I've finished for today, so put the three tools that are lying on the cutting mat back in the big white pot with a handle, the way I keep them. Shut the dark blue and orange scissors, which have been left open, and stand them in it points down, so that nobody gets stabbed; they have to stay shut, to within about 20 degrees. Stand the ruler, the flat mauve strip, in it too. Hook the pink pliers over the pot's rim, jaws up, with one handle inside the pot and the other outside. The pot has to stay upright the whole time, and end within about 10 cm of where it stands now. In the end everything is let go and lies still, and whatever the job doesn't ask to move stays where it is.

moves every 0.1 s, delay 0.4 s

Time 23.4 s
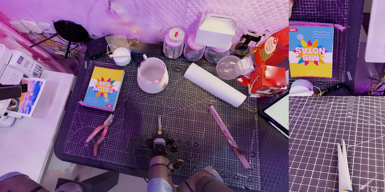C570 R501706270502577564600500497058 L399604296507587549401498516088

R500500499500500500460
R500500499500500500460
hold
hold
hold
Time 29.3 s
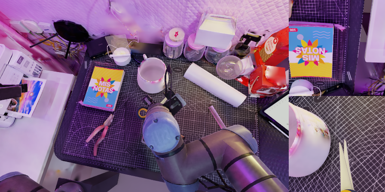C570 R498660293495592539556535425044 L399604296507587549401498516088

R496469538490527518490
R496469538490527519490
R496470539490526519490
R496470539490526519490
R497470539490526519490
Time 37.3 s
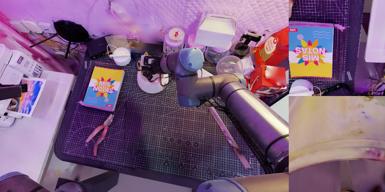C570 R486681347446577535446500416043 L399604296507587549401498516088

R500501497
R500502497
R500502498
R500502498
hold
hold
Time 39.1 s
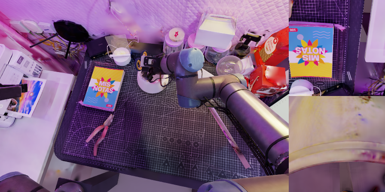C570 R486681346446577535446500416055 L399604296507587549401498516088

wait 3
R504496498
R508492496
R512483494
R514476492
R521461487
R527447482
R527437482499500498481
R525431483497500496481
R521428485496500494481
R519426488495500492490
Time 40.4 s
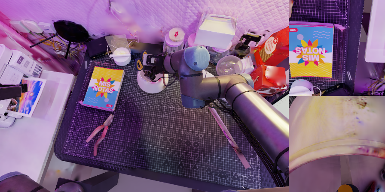C570 R491674344446577535446500416055 L399604296507587549401498516088

R517424489494500491491
R517424489494500491500
R516432490496500493500
R514441490497500495500
R510458492499500497500
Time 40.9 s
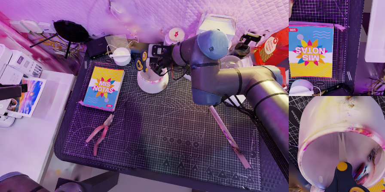C570 R498653339450581532446500416036 L399604296507587549401498516088

R507473495
R505485497
R503492499
R502496500
R501498500
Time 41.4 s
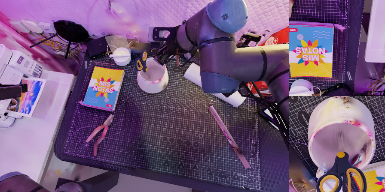C570 R502636337455585529446500416036 L399604296507587549401498516088

hold
hold
hold
hold
R509509497497502498500
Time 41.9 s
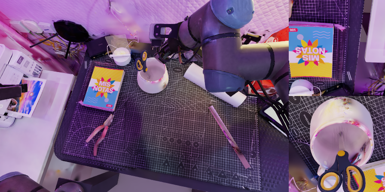C570 R502634336456585529446500416036 L399604296507587549401498516088

R535530487490508493500
R573559468480517486500
R614588439470526477500
R600576444473522480500
R575556455480517485500
R591562433475519481500
R612570404468523475500
R597560414472520478500
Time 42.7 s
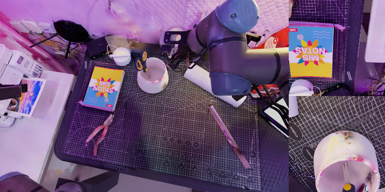C570 R521648328471594519434495426036 L399604296507587549401498516088

R573543432478515483500
R580541416475516480500
R586539400472516477500
R572532414476513481500
R570527409476512480500
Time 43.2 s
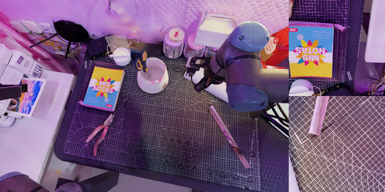C570 R549667307494600497418493443036 L399604296507587549401498516088

R554519426480509485500
R538513446486506489500
R523508465491504493500
R512504481495502496500
R506502490497501498500
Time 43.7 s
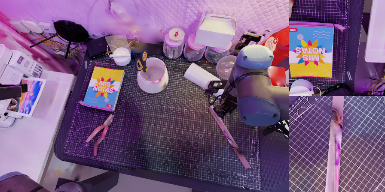C570 R571676282511595472410498456036 L399604296507587549401498516088

R502501495
R501501497
R500501498
hold
hold
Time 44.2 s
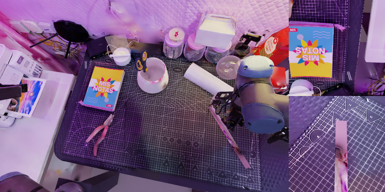C570 R577678274516592465409500459036 L399604296507587549401498516088

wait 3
R499516506
R496552516
R493588523501501500500
R491597522
R492578516
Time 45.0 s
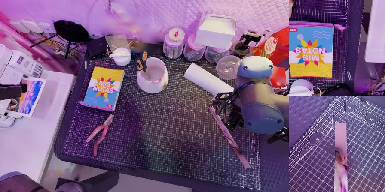C570 R577678273516592464409500459036 L399604296507587549401498516088

R494552510
R496529505
R498514503
R498506501
R499503501
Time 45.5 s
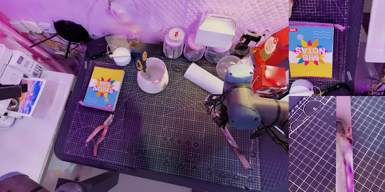C570 R576701279516592464408500460036 L399604296507587549401498516088

hold
hold
hold
hold
hold
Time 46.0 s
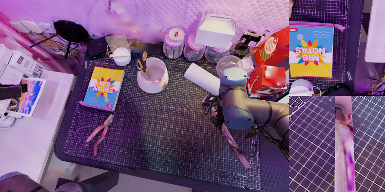C570 R575705279516592464408500460036 L399604296507587549401498516088

R500500500
R500501500
R500502500
R500503500
R500503500
R500503499
R500503499
R500503500
R500502500
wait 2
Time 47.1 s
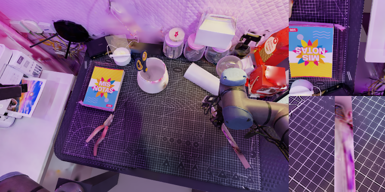C570 R575705279516592464408500460036 L399604296507587549401498516088

hold
hold
R500500500500500500464
R500500500500500500464
R500500500500500500464
hold
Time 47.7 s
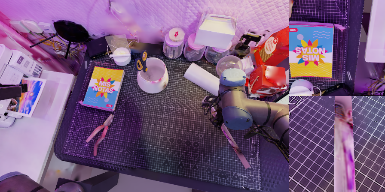C570 R575706279516592464408500460036 L399604296507587549401498516088

R500500500500500500475
R499498500499500500489
R500498499
R500498500
hold
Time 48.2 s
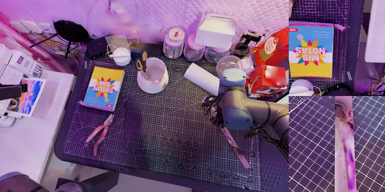C570 R575706280516592464408500460000 L399604296507587549401498516088

hold
hold
hold
hold
R500496500
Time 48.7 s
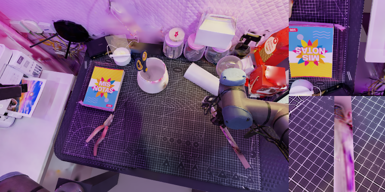C570 R575706279516592464408500460000 L399604296507587549401498516088

R500492500
R500479500
R500466500
R500469500
R500476500
R500485500
R500492500
R500496500
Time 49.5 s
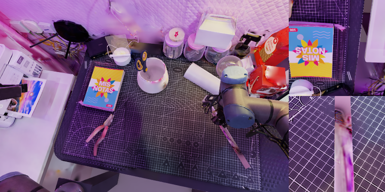C570 R575700279516592463408500460000 L399604296507587549401498516088

hold
hold
R500503500
R500503500
R500503500
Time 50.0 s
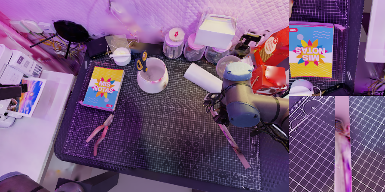C570 R575696279516592464408500460000 L399604296507587549401498516088

R500503500
R500503499
hold
hold
hold
hold
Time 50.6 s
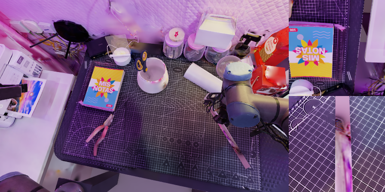C570 R575697280516592464408500460000 L399604296507587549401498516088

hold
R500502500501500500536
R500506500501500500536
R500508500501500500536
R500509501500500500536
R500510500500500500525
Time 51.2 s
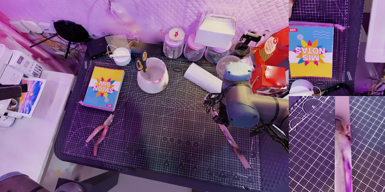C570 R575697279516592464408500460000 L399604296507587549401498516088

R500510500500500500511
R500510500
R500509500
R500507500
R500506501
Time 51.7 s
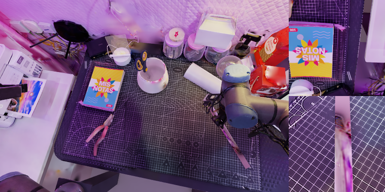C570 R575699279516592464408500460036 L399604296507587549401498516088

R500506501
R500506501
R500506500
R500505500
R500505500
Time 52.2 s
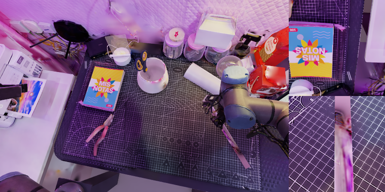C570 R575702279516592464408500460036 L399604296507587549401498516088

R500504500
R500504500
R500504500
R500504500
R500504500
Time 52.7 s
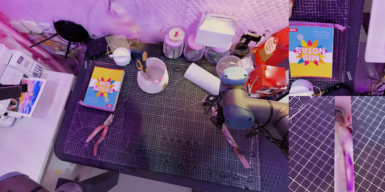C570 R575703279516592464408500460036 L399604296507587549401498516088

R500504500
R500504501
R500504501
R500503501
R500503500
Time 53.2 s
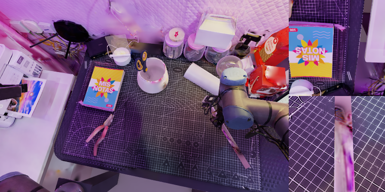C570 R575704279516592464408500460036 L399604296507587549401498516088

R500502500
hold
hold
hold
hold
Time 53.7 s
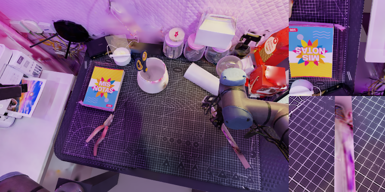C570 R575705279516592464408500460036 L399604296507587549401498516088

R500501500
hold
R500502500
R500502500
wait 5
R500500500500500500464
R500500500500500500464
R500500500500500500464
hold
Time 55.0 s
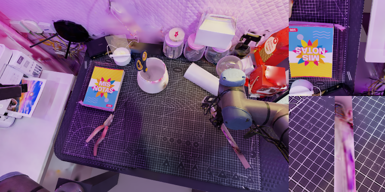C570 R575706279516592464408500460036 L399604296507587549401498516088

R500500500500500500475
R500500500500500500477
R500500500500500500477
R500500500500500500477
hold
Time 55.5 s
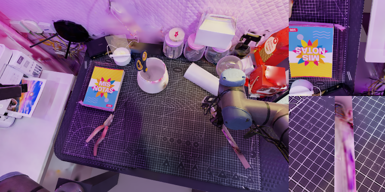C570 R575706279516592464408500460023 L399604296507587549401498516088

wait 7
R500496500
R500492500
R500478500
R500465501
R500468502
R500475502
R500485501
R500491501
R500496501
hold
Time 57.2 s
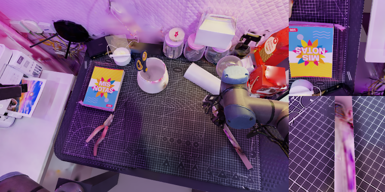C570 R575700279516592464408500460023 L399604296507587549401498516088

hold
R500502500
R500503500
R500503500
R500503500
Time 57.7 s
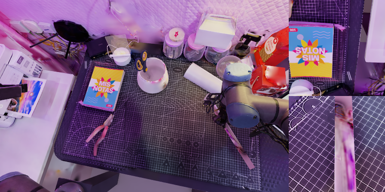C570 R575697279516592464408500460023 L399604296507587549401498516088

R500502499
R500502499
hold
hold
hold
hold
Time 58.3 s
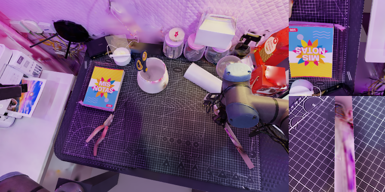C570 R575698280516592464408500460023 L399604296507587549401498516088

hold
R499498502
R497494509503502498490
R492487520506504495490
R487478535511506492490
R480468549516508488490
R471458562521511486490
R461447572525513485490
R451437578530516485490
R440427582534518487490
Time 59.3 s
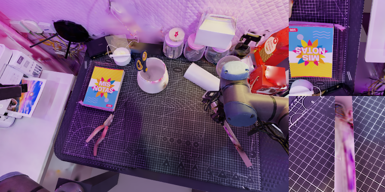C570 R573695285519593468407506463023 L399604296507587549401498516088

R429418581537520489490
R442434562530515493490
R435428558531516495490
R427422554533517498490
R416410553537519501490
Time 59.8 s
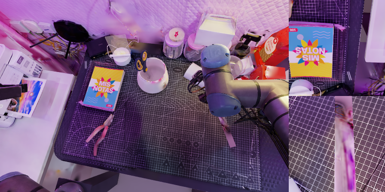C570 R559678307531595492406529483023 L399604296507587549401498516088

R431427541530515502490
R426422536531515505490
R423419530531515507490
R417412526532516510490
R415410520532516512490
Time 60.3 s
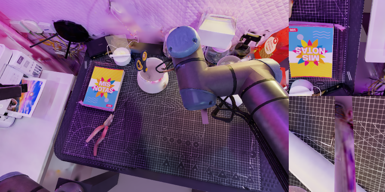C570 R538655324535592519406533511023 L399604296507587549401498516088

R419413514530515513490
R428423508526513513490
R441436504521510512490
R457452502516507509490
R472468501510504506490
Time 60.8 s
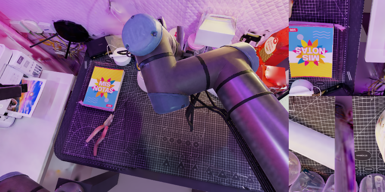C570 R514630332532585542408518535023 L399604296507587549401498516088

R484481501506503504490
R491489500503501502490
R495494500
R497497500
R499498501
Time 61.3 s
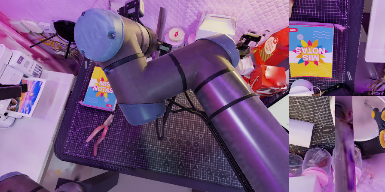C570 R500615333528580554410502544023 L399604296507587549401498516088

R499498501
hold
hold
hold
hold
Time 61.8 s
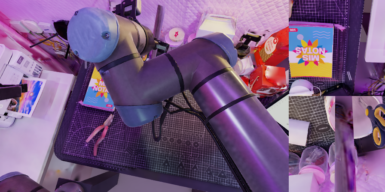C570 R499614333528579554411500545023 L399604296507587549401498516088

hold
R500502502501500500490
R499507508502500499490
R498516516505500498490
R497526525507499496490
R496536533510499495490
R496545539512498494490
R496552541514498493490
